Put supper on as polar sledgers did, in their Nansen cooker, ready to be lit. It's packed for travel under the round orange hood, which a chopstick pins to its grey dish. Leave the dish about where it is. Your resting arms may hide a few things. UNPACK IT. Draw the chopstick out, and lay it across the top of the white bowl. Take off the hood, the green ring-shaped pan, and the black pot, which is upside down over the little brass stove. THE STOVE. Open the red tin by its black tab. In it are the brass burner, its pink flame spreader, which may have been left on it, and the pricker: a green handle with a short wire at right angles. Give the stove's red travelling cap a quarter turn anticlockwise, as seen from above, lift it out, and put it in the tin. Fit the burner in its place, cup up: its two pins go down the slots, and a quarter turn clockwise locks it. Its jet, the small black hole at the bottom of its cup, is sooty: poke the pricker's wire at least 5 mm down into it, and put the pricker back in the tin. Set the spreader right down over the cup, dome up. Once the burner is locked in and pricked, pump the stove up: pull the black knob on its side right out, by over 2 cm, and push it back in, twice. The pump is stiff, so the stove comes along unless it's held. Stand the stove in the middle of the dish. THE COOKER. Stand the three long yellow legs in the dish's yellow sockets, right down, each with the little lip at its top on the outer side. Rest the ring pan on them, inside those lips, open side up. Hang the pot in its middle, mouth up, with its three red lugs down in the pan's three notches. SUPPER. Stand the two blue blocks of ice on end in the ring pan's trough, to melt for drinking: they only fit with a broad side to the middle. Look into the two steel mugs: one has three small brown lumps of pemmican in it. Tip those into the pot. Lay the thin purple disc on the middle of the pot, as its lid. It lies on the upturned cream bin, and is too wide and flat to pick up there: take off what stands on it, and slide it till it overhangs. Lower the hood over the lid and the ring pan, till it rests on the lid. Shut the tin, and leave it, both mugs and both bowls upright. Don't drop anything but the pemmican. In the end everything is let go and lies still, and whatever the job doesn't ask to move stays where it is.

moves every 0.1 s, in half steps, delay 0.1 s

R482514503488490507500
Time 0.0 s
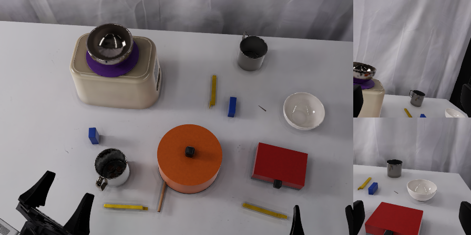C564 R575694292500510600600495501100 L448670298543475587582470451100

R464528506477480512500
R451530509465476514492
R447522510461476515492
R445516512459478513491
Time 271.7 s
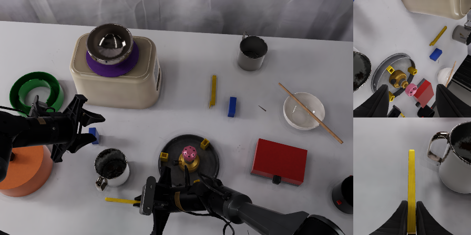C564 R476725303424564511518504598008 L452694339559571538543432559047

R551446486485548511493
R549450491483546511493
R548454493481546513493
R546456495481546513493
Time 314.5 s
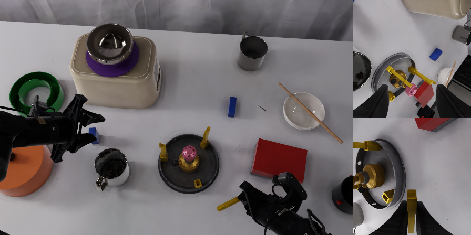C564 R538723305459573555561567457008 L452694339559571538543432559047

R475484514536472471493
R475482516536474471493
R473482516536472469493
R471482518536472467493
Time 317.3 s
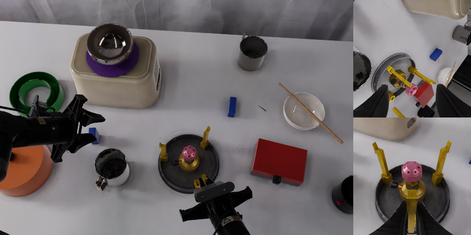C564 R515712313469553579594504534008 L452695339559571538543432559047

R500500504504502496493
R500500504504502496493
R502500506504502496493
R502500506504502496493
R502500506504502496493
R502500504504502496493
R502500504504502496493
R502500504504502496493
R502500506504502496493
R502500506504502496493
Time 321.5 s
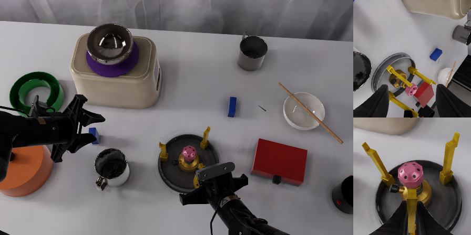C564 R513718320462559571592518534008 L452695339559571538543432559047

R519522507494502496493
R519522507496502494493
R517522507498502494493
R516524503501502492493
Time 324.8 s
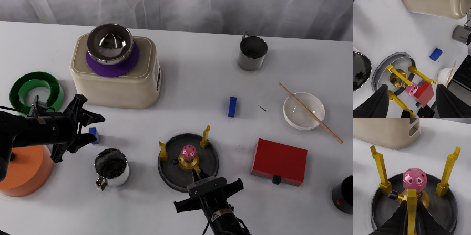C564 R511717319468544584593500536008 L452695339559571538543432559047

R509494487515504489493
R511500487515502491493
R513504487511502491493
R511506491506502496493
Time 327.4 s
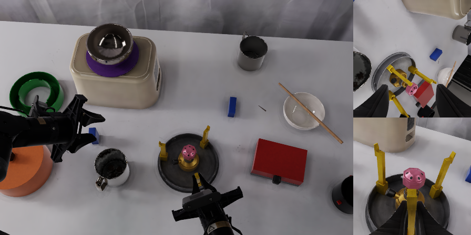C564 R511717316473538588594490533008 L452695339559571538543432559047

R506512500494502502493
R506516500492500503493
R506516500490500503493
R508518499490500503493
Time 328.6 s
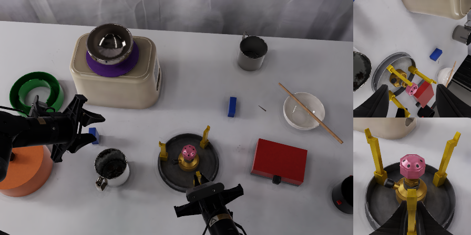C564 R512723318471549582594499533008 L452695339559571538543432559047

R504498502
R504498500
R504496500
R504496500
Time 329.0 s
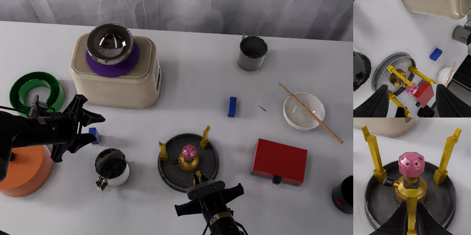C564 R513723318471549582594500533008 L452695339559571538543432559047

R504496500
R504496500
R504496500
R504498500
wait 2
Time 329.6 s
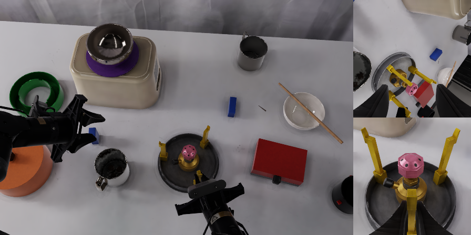C564 R513723318471550582594502533008 L452695339559571538543432559047

hold
R502518500
R502534500
R502532500
R502522500
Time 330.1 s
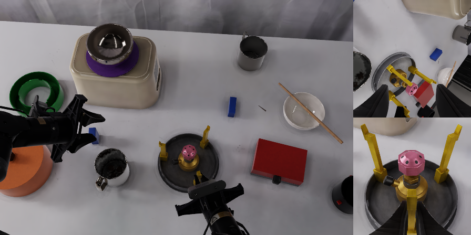C564 R513725318470550581594502533008 L452695339559571538543432559047

R502514500500500500515
R502514500500500498515
R502514500500500498511
R504510500
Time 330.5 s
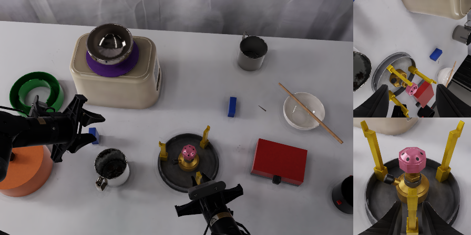C564 R512726318469549581594503534021 L452695339559571538543432559047

R506510500
R506510500
R517498479 L475512514497498510500
R527486458498502496500 L450524528496494522500
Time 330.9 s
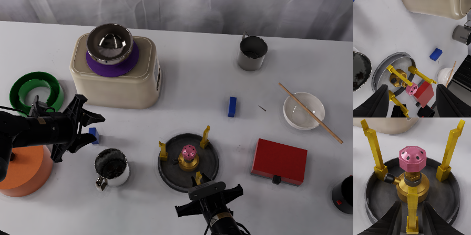C564 R513726318469550581594502534021 L452695339559571538544432559047

R531476450 L438528532494492526500
R552482464494500494510 L432530535494490528500
R573496479487498491510 L428530537494490528500
R585504486483496487506 L427530539494490528500
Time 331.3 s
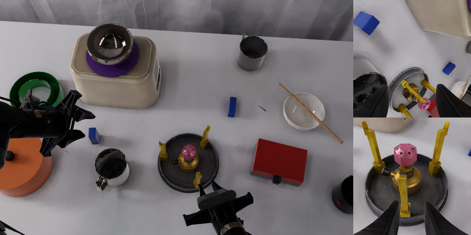C564 R521721312470552580594502533030 L442699344547581536551442563047

R588506490485498487510 L425530539494490530500
R586506492487498489510 L425530539494490530500
R586506492487500491505 L425530539496490530500
R556506492491498493500 L446520528497492520500
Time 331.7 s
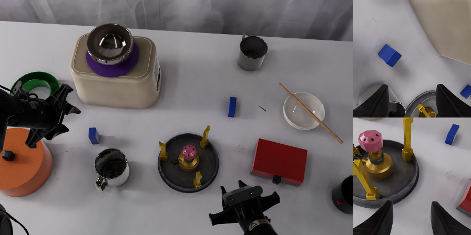C564 R536721311474559576595501532040 L431705350532589534558454567047

R554506492491500493510 L446520530498492522500
R566504495491502493510 L438522534498492524500
R582504494491506491505 L427526539498492528500
R556506492493502492500 L446518528499494520500
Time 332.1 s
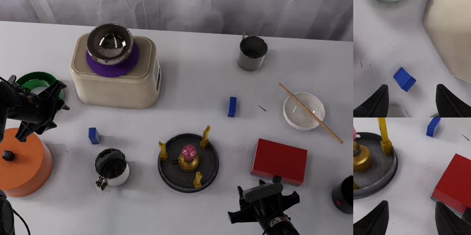C564 R547720311478562575596499529049 L422709354519593532561463570047

R554506492493504492509 L444518530500494522500
R566504493491506493509 L436520534500492526500
R580504493491510491505 L427524541498492530500
R582506492489510489510 L421528542498492532500
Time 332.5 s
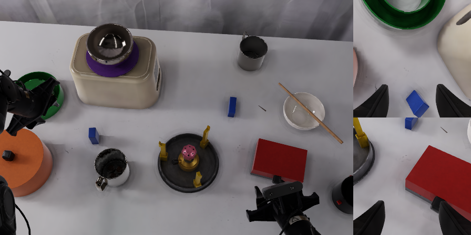C564 R559720311484565574597497523057 L413713359507595531564472572047

R582506492487510491509 L419528544498494532500
R580504493487510491505 L419526542500494532500
R578498497487508493510 L419524544500494532500
R578494501486510495510 L417524544500494532500
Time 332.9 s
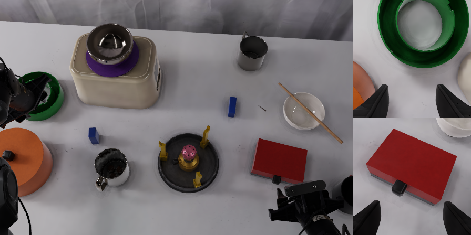C564 R574721309494572570598492516070 L401718365490595528566485574047

R578492501486510497505 L419524544500494532500
R580496499482508501510 L429524539502496528500
R582500498478504502509 L436526534504496524500
R580504499476500504505 L442526532504496522500
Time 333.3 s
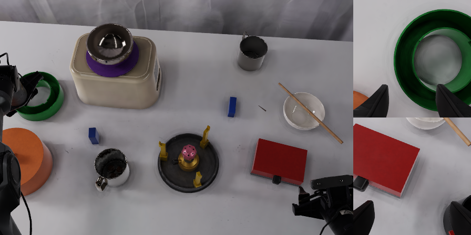C564 R588718309500576565599492509083 L389724371475593526566497575047

R580504497478496505510 L461514523503498516500
R574504497480492507510 L477504514505498510500
R564504498482492507505 L489496509504500504500
R550504499484492507500 L493494509
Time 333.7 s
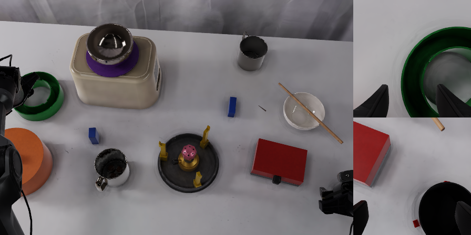C564 R602719309498583556599495511092 L385726373470592526565501576047

R540508497488492507507 L494494506
R532510500490492507507 L496494506
R524512500493492509500 L496494506
R520510501494492506500 L496496506
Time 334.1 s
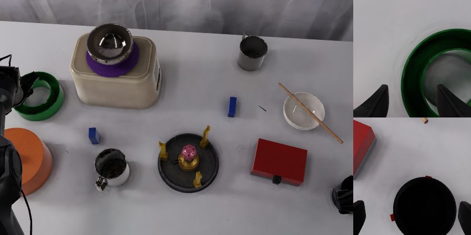C564 R609719309495586552599498514098 L385726373469592526565500576047

R516510501494492506500 L496496504
R514510501496494506500 L496498502
R514510501496494506500 L498498502
R514510501496494504500
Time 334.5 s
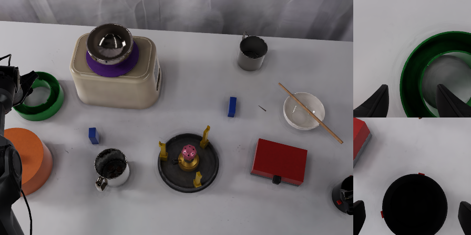C564 R612720308492586550599499516098 L385726373469591527565500576047

R510508503496496504500
R504506504496496504500
R498506502
R496506502
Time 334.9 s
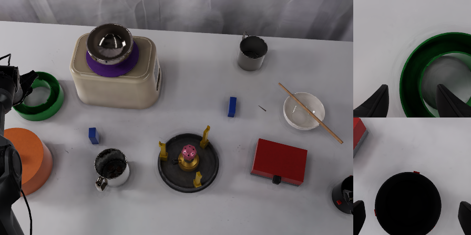C564 R614720309492587549598500518098 L385726374469591527565499576047

R496506502
R496506502
R496506502
R496506502
R498504502
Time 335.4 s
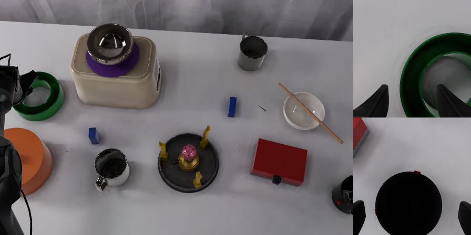C564 R613721309490587548598501518098 L385726374469591527566500576047

hold
hold
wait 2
L498528500
L496556502
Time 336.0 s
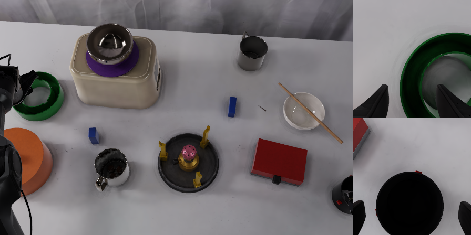C564 R613721309490587548598502519098 L384726374469591528566499576047

L496568502
L498568498
L500542496
L500520496
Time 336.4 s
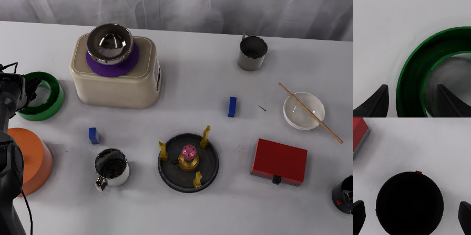C564 R613721309490587548598502519098 L384736374469591527566500576047

L502508496
L502504496
L502504494500498500460
L502504494500498500460
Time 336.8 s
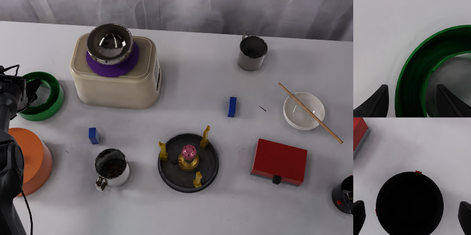C564 R613721309490587548598502519098 L384736375469591528565499576033

L502504496498500500467
L502504494498500500471
L504504494498500500471
L502504496498500500471
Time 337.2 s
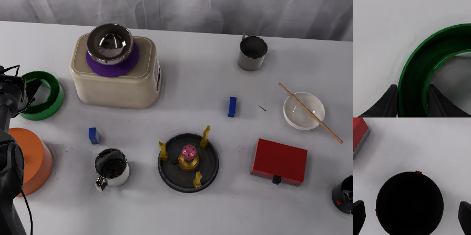C564 R613721309490587548598502519098 L384736375468591528565499576029

L502494494
L502486494
L502474494
L502460494
L511426479500502500490
L522392468504506500490
L537370451508510499490
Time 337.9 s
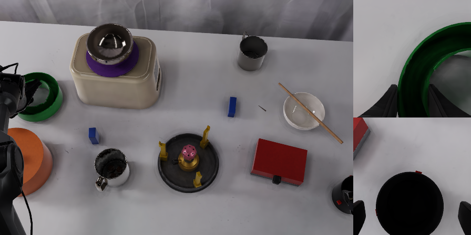C564 R613721309490587548598502519098 L384731371468591525566503575029

L550366440512514501490
L559374432514518501490
L567380429514522501490
L571384429516526503490
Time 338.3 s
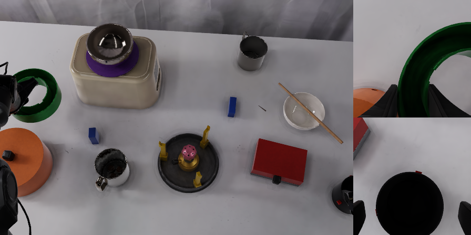C564 R613721309490587548598502519098 L392711361470590532572499569029

L575386431518528503490
L584390432520532503490
L588394434522536502490
L596402439522540502490
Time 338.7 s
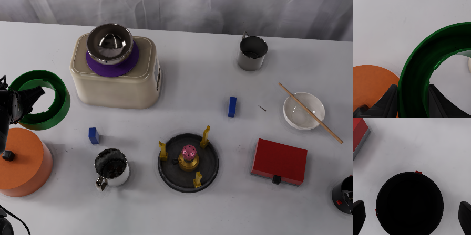C564 R613721309490587548598502519098 L404694349474586545583496556029

L600410443522544502490
L595426453518542503490
L588438462516540503490
L572452471514532501490
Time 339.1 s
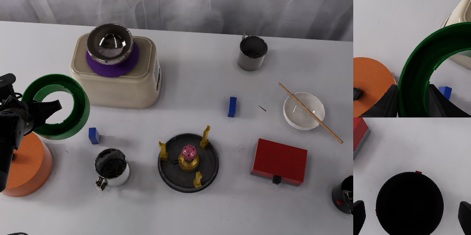C564 R613721309490587548598502519098 L419682341485581557594494534029

L572458473512534501490
L578460475510536499490
L567466479510532499490
L571468481510534499490
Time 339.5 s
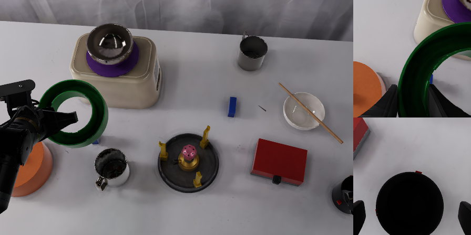C564 R613721309490587548598502519098 L430678338495579561599495515029

L579466481510538499490
L567470483508530499490
L571470483508532497490
L579468485508536499490
